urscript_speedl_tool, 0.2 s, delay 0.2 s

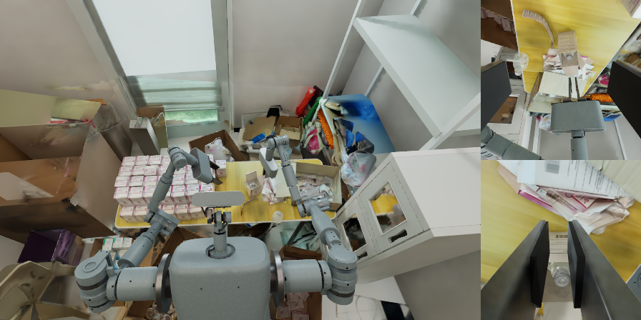R 166 1263 733, 1 100 0, 40 0 -92, 15. L -102 1073 620, 51 85 13, -23 -1 97, 82. Camera 1415, 1 83 55, 100 -1 0

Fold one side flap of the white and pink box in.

speedl(in_tool([-0.005, -0.004, 0.033, 0.01, 0.00, 0.00]), a=5) # right
rq_move(255) # right
speedl(in_tool([0.000, 0.000, 0.000, 0.00, 0.00, 0.00]), a=5) # left
rq_move(16) # left
